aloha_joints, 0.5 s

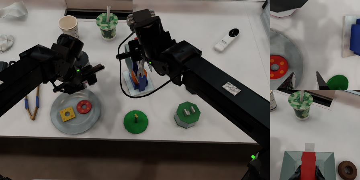R joints 38 103 92 -28 14 11, 440 -24 220, 73 25 -63, 33 -94 0, 16. L joints -22 97 77 -48 7 -44, 357 141 113, 27 -25 -93, 31 -89 33, 27. Camera 8 -6 737, 47 -1 -88, 1 -100 2
[-0.393, 1.696, 1.348, -0.838, 0.116, -0.761, 0.30, 0.662, 1.806, 1.609, -0.482, 0.246, 0.197, 0.19]

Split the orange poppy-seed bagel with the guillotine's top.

[-0.518, 1.877, 1.628, -0.927, 0.068, -0.878, 0.29, 0.627, 1.800, 1.670, -0.518, 0.221, 0.170, 0.01]
